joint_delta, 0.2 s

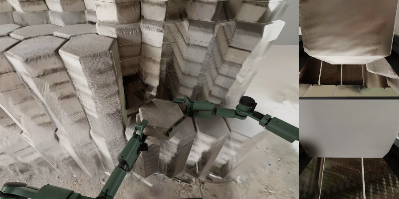R joints 132 -50 -131 -74 -25 -43 -3, 642 -157 638, 26 96 -3, 4 2 100, 73. L joints 62 90 -3 -96 63 77 -6, 511 -8 640, 90 -44 -4, -5 -2 -100, 73. Torso joints 281. Base. Head -4 42. Camera 103 -7 1171, 75 -4 -66, -5 -100 0

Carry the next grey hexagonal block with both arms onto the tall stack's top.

R507512499481499512516488 L495502493480490505526487 B500500500 E501500
